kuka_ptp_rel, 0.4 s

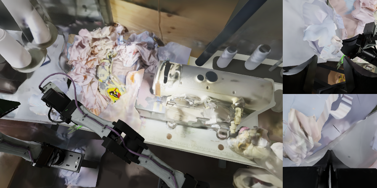R joints 70 151 129 -23 7 8, 231 332 19, 35 63 -70, 87 -49 -1, 0. L joints 82 107 73 -84 60 65, 162 487 130, 83 -35 -43, 12 -65 75, 50. Camera 7 -95 867, 39 9 -91, 21 -98 0

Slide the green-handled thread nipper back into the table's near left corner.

R: PTP_REL {A1 -0.17, A2 -0.51, A3 -0.89, A4 0.47, A5 -0.30, A6 -0.22}
R: GRIP(0.0)
L: GRIP(50.5)
